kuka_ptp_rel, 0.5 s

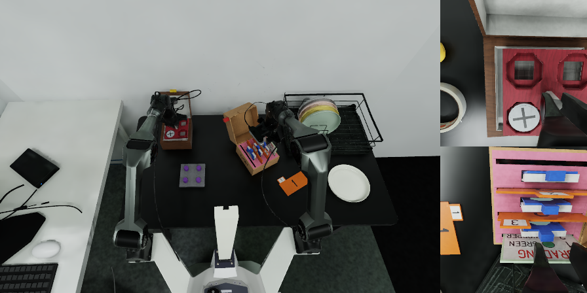R joints 12 123 -91 1 60 -107, 419 -214 136, 2 1 -100, 89 46 2, 29. L joints -8 145 -125 -5 64 -8, 538 202 112, 16 -9 -98, -4 -100 9, 13. Camera -167 10 1078, 51 -2 -86, -5 -100 -1

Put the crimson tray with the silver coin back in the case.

R: GRIP(29.9)
L: PTP_REL {A1 -0.04, A2 -0.10, A3 0.23, A4 -0.02, A5 -0.14, A6 -0.02}
L: GRIP(0.0)
